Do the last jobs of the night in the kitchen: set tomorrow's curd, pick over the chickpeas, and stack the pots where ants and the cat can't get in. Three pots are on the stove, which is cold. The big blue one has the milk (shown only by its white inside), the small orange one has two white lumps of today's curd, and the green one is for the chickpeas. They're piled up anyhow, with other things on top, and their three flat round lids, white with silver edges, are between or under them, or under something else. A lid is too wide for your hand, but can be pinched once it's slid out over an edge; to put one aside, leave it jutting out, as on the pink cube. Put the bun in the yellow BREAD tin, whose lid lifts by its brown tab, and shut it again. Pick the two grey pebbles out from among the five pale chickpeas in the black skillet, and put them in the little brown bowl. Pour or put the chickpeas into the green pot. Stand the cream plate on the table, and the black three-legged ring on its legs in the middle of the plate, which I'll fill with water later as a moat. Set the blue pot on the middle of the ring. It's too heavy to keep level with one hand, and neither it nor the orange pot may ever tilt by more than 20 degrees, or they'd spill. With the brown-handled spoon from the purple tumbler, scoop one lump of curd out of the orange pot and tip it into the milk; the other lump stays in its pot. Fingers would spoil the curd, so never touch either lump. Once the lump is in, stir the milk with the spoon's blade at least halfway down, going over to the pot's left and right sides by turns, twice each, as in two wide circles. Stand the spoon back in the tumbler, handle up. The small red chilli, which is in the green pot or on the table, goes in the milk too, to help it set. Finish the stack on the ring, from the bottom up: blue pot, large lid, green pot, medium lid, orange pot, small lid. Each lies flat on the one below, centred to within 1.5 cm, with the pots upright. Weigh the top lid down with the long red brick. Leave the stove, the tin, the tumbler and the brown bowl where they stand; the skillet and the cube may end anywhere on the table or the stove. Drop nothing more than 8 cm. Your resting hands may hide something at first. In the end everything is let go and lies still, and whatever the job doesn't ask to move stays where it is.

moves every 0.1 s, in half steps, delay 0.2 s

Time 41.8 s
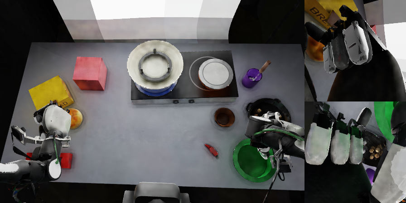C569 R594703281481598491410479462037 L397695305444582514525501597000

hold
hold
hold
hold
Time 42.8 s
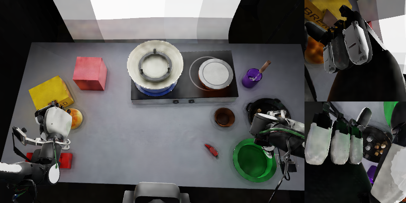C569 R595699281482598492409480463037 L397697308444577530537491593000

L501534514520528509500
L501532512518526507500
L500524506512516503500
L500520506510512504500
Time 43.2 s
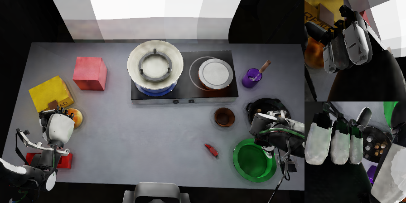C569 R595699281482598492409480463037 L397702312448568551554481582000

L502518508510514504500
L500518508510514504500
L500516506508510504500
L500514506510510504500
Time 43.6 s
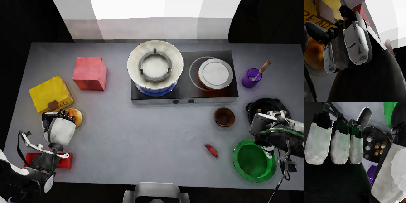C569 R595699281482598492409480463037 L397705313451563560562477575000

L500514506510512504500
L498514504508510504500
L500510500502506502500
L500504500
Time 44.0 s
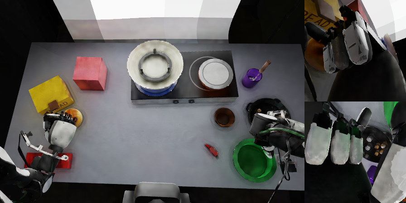C569 R595699281482598492409480463037 L397707315454558567568474569000

hold
hold
hold
L503506516
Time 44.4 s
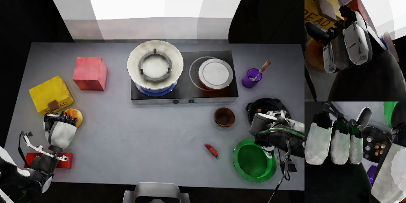C569 R595699281482598492409480463037 L397707315455557568568473568000

L508508534
L508500544
L508496542496498500500
L503472528490496504500
L501448516488494507500
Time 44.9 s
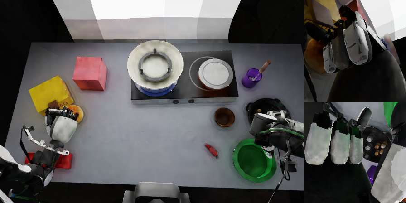C569 R595699281482598492409480463037 L398706322455557568568473568000

L497432514492494504500
L495422520498492504500
L489420527506492502500
L487422529512492497500
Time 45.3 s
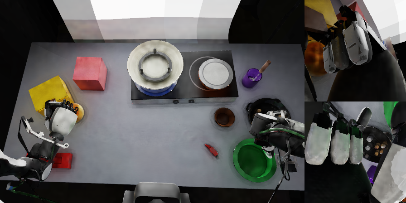C569 R595699281482598492409480463037 L398698324450561561566481573000

L484430533516492495500
L480434535518492493500
L476440541516494495500
L474442545514496497500
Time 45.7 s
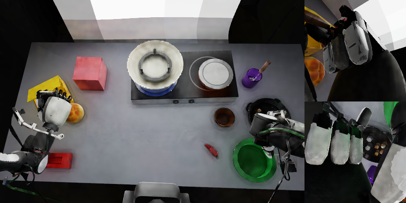C569 R595699281482598492409480463037 L396686329449558563562474574000

L468448552508498500500
L467454554
L465460556
L465466558
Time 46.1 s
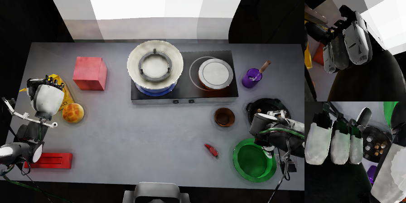C569 R595699281482598492409480463037 L392679337450557565560469574000

L465474558
L468480552
L478488535
L491494516
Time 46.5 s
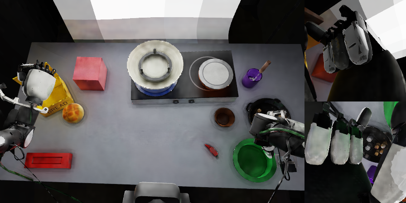C569 R595699281482598492409480463037 L385674347449556565560469574000

L498498506
L508494492
L513490483
L515488479
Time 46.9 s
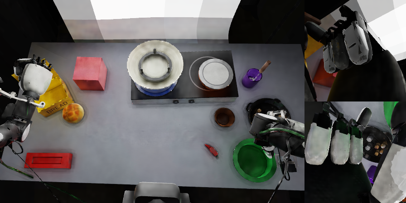C569 R595699281482598492409480463037 L383673350448555565560469574000

L509490488
L506490490
L506490490
L507490488
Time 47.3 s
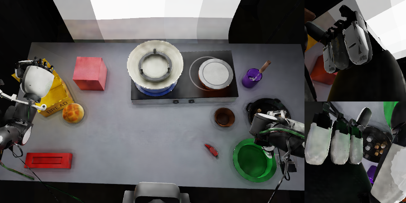C569 R595699281482598492409480463037 L386671347449556566560469573000

L507492486
L507492486
L506494490
L502496496
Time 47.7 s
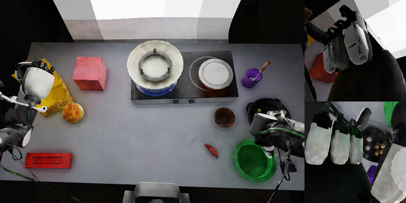C569 R595699281482598492409480463037 L387670345449555566560469573000

L500496498
hold
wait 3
L504506494500494492514
L510512490495488484509
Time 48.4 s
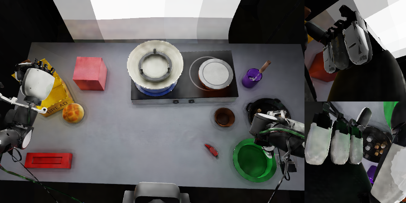C569 R595699281482598492409480463037 L388670345449555566560468573000

L519520485493484474519
L523524481490482468517
L525526479490480466527
L525526479490480466522
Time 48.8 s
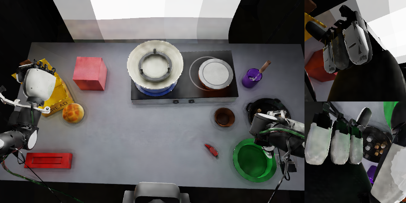C569 R595699281482598492409480463037 L390673342451565558547464580011

L525526481490480466530
L525526481490480466524
L525526481490480466531
L525526481490480464524
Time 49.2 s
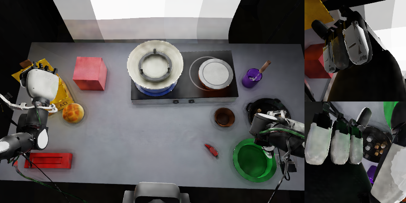C569 R595699281482598492409480463037 L393678337459579546526461588036

L527526481490480464530
L525524481490482466524
L525524481490482466531
L525524479490480466524
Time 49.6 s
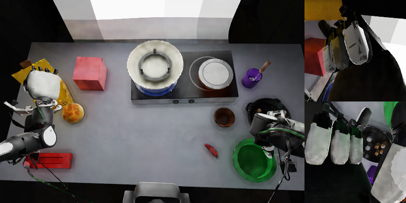C569 R595699281482598492409480463037 L398684333473589536504464593063

L525524481490480466522
L525526481490480466516
L525526481490480466511
L525524481490480466507
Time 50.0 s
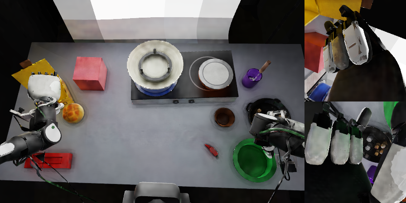C569 R595699281482598492409480463037 L401688330488595528486471595084

L525524481490480466505
L523522483490482468505
L516514491495490480500
L514512493497490484500
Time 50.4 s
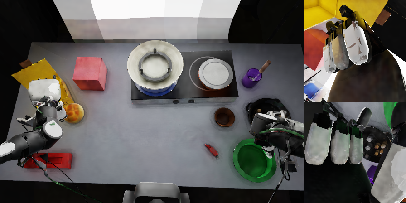C569 R595699281482598492409480463037 L406694325509598520465485592089

L514512491495490482500
L514512491495490482500
L512510493495492486500
L506504498498494492500
